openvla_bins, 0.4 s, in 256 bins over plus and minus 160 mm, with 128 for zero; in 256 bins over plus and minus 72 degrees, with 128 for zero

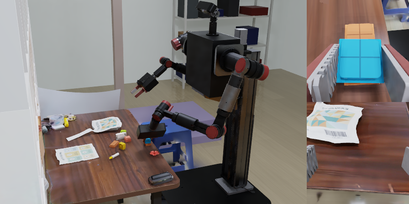R -119 -54 2287, -74 67 -6, -37 -33 87, 70. L -32 206 1967, -17 46 87, 97 -8 23, 31. Camera 904, 0 -94 -34

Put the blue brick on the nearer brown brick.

128 128 128 128 128 128 255 132 126 125 131 127 131 72
